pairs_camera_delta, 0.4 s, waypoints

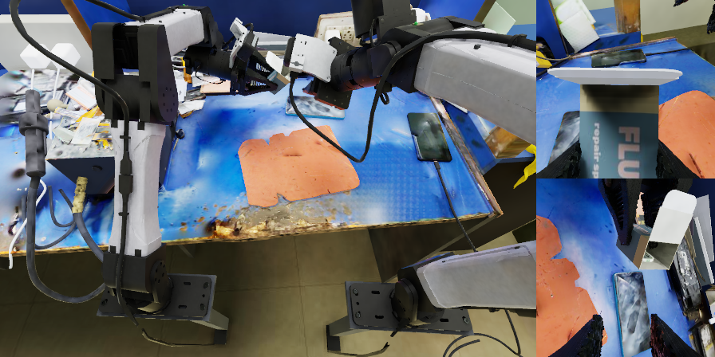R 83 -186 529, -43 -15 89, 23 -97 -5, 32. L 13 -224 620, 97 25 7, -20 88 -44, 37. Camera 562, -3 -53 -85

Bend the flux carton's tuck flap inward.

R: position x=-30 y=-13 z=-2 rotation rx=+19.9 ry=+8.0 rz=+14.1 grip=-1 | L: position x=+1 y=-1 z=+0 rotation rx=+0.1 ry=-0.6 rz=+0.2 grip=-3
